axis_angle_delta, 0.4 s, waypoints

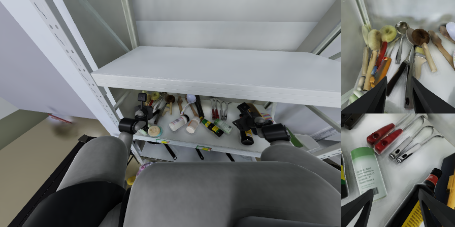R 447 -368 120, 71 2 -70, 35 -87 33, 65. L 523 195 160, 91 -13 -40, -14 -99 0, 34. Base. Camera 65 59 574, 70 -1 -72, -1 -100 0

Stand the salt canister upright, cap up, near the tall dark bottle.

right position: 1.9 4.1 -2.2; rotation: 0.22 0.83 0.51 24.5; gripper: 6.6
left position: 0.0 0.0 0.0; rotation: 0.14 0.52 -0.85 0.1; gripper: 3.5
base: 0.0 0.0 0.0
